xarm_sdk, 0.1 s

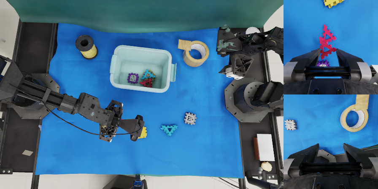R 104 -294 190, 4 22 -98, 98 -18 0, 60. L -110 122 58, 0 3 -100, -96 27 1, 41. Camera -158 20 819, 21 -2 -98, 1 -100 2
right.set_servo_cartesian([104.1, -294.1, 190.1, 179.8, -12.8, 79.7])
right.set_gripper_position(842)
left.set_servo_cartesian([-110.4, 121.6, 58.5, 179.5, 1.6, -105.5])
left.set_gripper_position(580)

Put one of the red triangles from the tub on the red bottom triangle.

right.set_servo_cartesian([104.0, -294.0, 190.2, 179.7, -12.7, 79.7])
right.set_gripper_position(849)
left.set_servo_cartesian([-111.2, 120.3, 58.0, 179.6, 1.7, -105.8])
left.set_gripper_position(484)
